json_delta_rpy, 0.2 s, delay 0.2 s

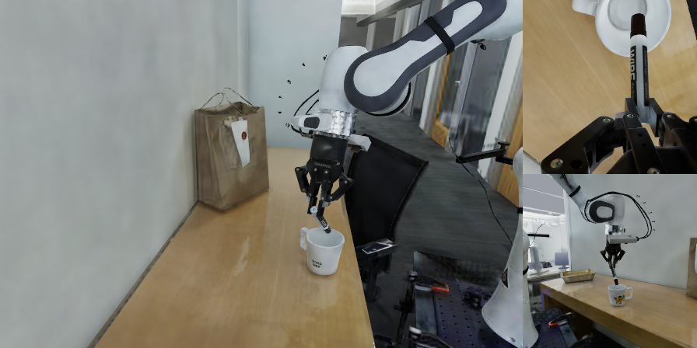R 443 44 191, 7 24 -97, -96 28 0, 18. Camera 326 703 529, 33 -87 -36, -93 -36 2

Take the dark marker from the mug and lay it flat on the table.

{"arm": {"position": {"x": 0.0, "y": 0.4, "z": -0.2}, "rotation": {"roll": 0.2, "pitch": 0.1, "yaw": -0.1}, "grip": 0.00}}
